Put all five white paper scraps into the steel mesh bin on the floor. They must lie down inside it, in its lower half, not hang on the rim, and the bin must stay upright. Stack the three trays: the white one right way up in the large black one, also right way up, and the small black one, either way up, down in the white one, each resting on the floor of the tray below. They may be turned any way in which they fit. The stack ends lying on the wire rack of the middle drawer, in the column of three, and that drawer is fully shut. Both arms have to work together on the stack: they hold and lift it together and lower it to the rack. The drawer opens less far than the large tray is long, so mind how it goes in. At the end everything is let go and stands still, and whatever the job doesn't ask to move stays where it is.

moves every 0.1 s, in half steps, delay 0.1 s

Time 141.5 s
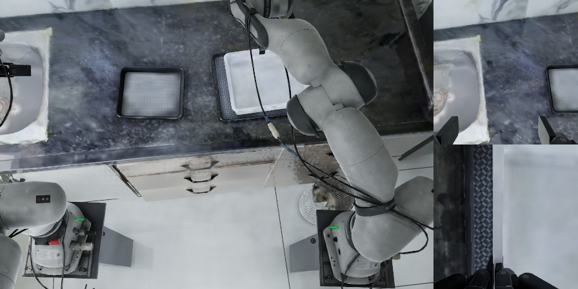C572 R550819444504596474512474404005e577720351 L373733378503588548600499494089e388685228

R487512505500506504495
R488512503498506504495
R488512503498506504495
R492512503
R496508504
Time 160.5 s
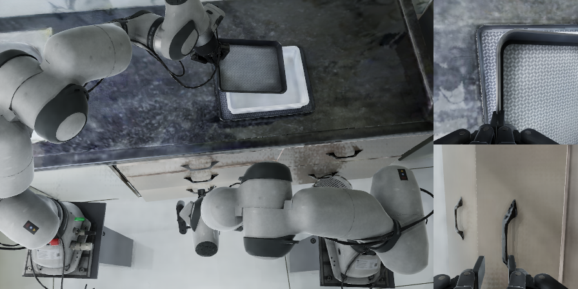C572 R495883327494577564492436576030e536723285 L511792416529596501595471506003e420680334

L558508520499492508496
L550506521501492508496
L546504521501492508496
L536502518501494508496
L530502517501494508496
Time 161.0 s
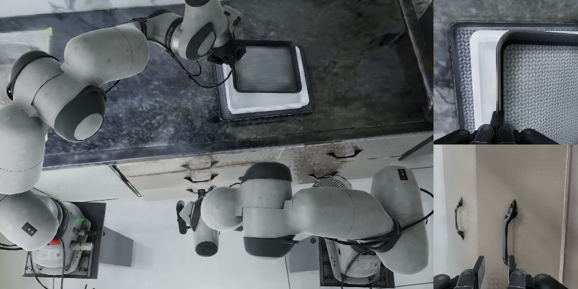C572 R495883327494577564492436576030e536723285 L523794417529596500595471508003e426687337

L524500517503494508496
L519498516503494508496
L515498516503494508496
L513498515503494508496
L513498515503494508496
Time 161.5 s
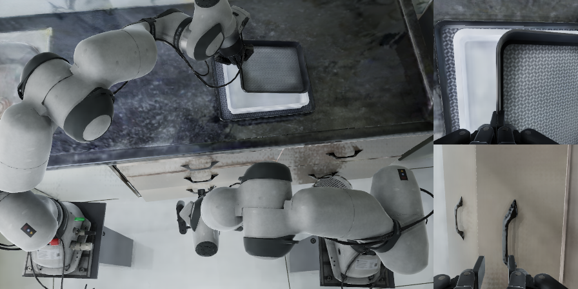C572 R494883327494577564492436576030e536723285 L528795417530596501595470508003e429691339

L513498513503494508496
L509496513501494508496
L503494512503494508496
L497494514503494508496
L493494513503494508496
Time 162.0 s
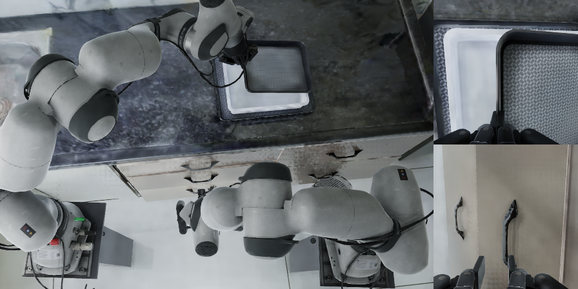C572 R494883327494577564492436576030e536723285 L530796418530595501595470508003e430693339

L491492511503494508496
L491492511503494508496
L493492507501496508496
L498496504
hold
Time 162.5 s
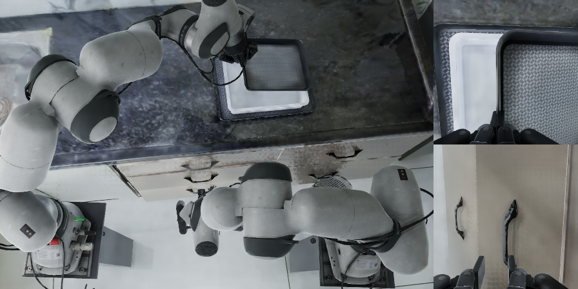C572 R494883327494577564492436576030e536723285 L529795419526597502596474510003e431693339

hold
L500504500
hold
hold
hold
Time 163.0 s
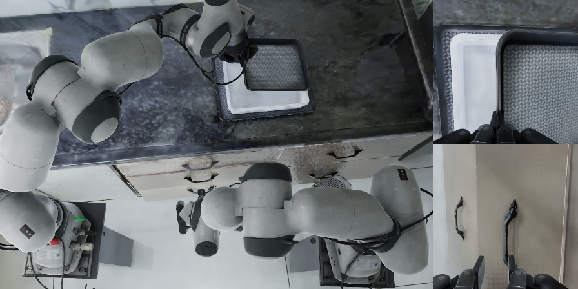C572 R494883327494577564492436576030e536723285 L529795419525597502596474511003e432693339

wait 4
L487518489
L474536477
L469554473
L469564473
L474566479
L481564486
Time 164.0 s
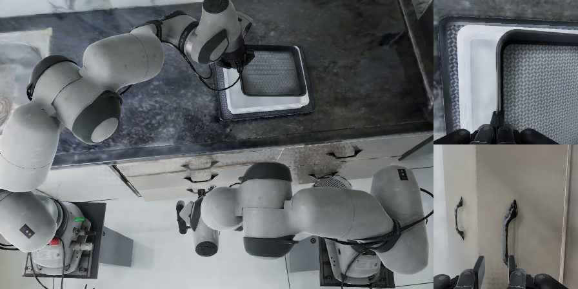C572 R494883327494577564492436576030e536723285 L526804416524597501597477511003e432694339

L491562491
L494562495502502496496
L498558498502504498496
L500554498504504500496
L504544500503504506496
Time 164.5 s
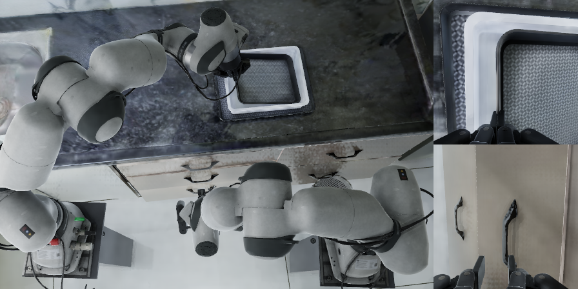C572 R494883327494577564492436576030e536723285 L524815414522598500597478513003e433697340

L506538503503504512496
L506538505502504520496
L504540502500502524496
L504536502500500520496
L502540500498500520496
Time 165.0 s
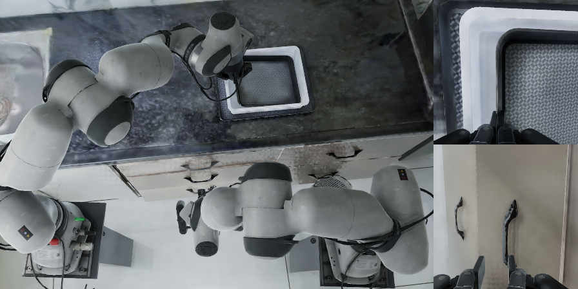C572 R494883327494577564492436576030e536723285 L525818415513599501599486510004e437703340

L498544500498500520496
L496546500498500520496
L496546500498500520495
L496546500498500522494
L498544500498500520494
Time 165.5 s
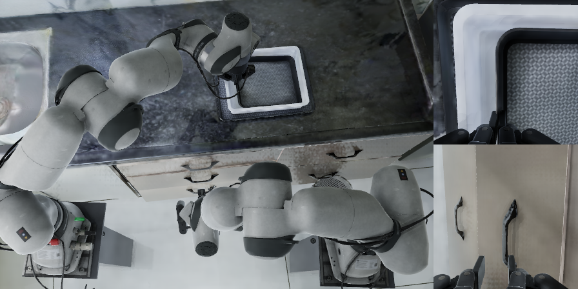C572 R494883327494577564492436576030e536723285 L525822415502600499599498510006e441710340

L498538500498500516494
L498534500501500510493
L496530500501500506493
L494524499
L494522499
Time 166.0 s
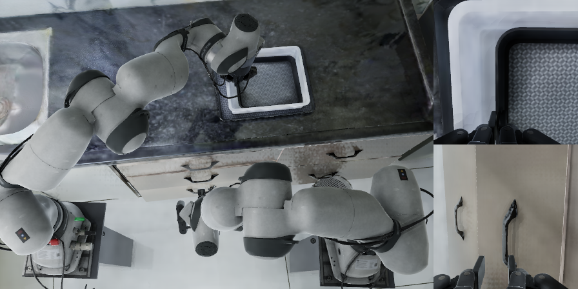C572 R494883327494577564492436576030e536723285 L526824415499600499599501510007e444715340

L492520499
L492518497
L494514497
L494510497
L496504500
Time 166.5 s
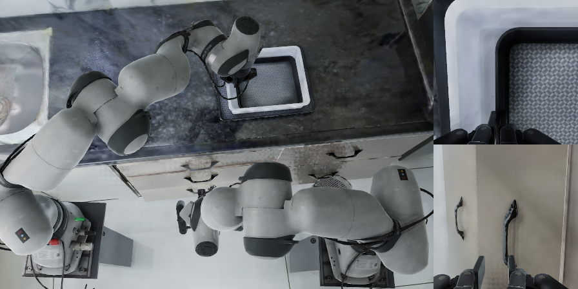C572 R494883327494577564492436576030e536723285 L525826415497600500599503511008e444716340

L496500500
L496498500
L496498500
L496498500
L496498500
L496498500
L498498500
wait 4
L500496498498500500514
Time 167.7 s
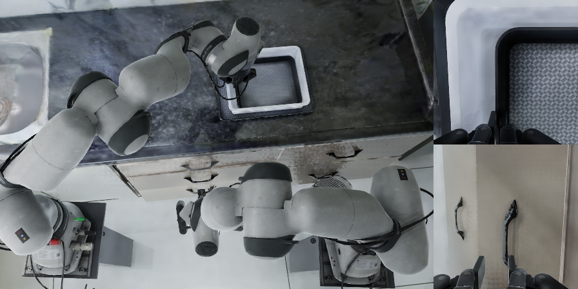C572 R494883327494577564491436576030e536723285 L525827415497600500599503511008e444716340

L500496498498500500508
L500496498498500500508
L506496501
L506496503
L508496503
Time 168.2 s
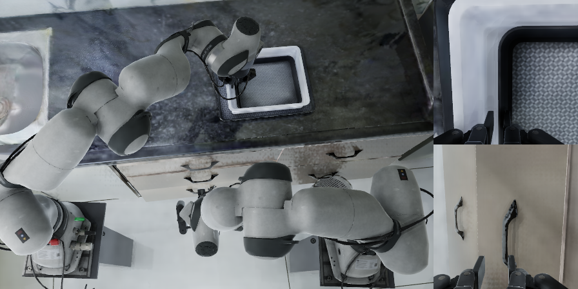C572 R494883327494577564491436576030e536723285 L524826415496600499599505511015e444716340

L508496501
L506496501
L506498499
L504500498
L504500498
L504502498
L504502498
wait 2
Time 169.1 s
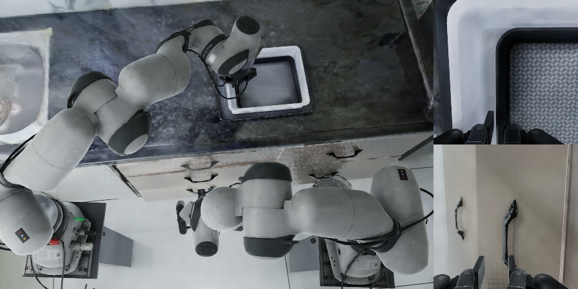C572 R494883327494577564491436576030e536724285 L525826415496600499599504511015e444716341

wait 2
R500516516
R499532532
R499550550
R496564558
R496556544
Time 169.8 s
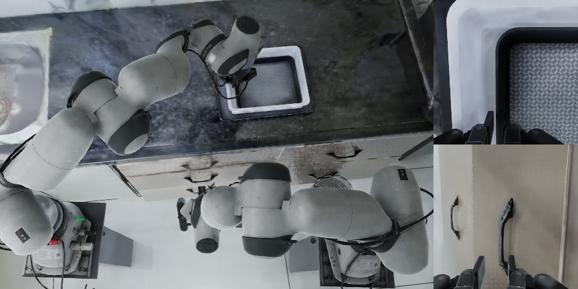C572 R495887334494576565490435575030e536728286 L525826415496600499599504511015e444716341

R492554537
R489550531
R488538523
R488536521
R490534519
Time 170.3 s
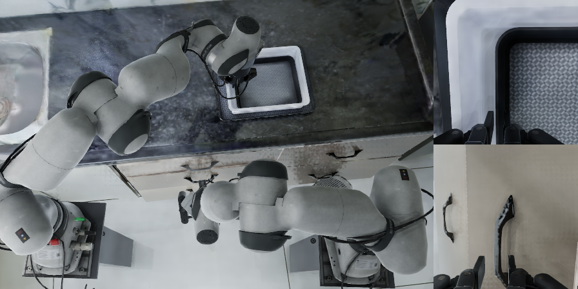C572 R495893339494576565491435575030e535734289 L525826415496600499599504511015e444716341

R492534519
R492530517
R494528516
R492526515
R493524513
